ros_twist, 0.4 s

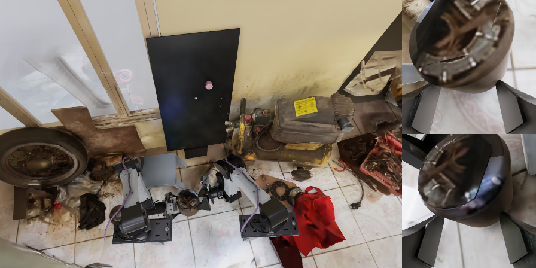R 182 21 66, -12 94 -31, 86 -6 -51, 82. L 170 130 58, 19 -92 -35, -97 -14 -18, 80. Camera -112 34 1413, 46 -3 -89, -4 -100 1

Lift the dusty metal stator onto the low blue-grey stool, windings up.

right_twist: {linear: {x: 0.047, y: -0.010, z: 0.010}, angular: {x: 0.04, y: 0.44, z: 0.00}}
right_gripper: {position: 0.071}
left_twist: {linear: {x: 0.004, y: -0.006, z: 0.010}, angular: {x: -0.19, y: 0.40, z: 0.06}}
left_gripper: {position: 0.075}
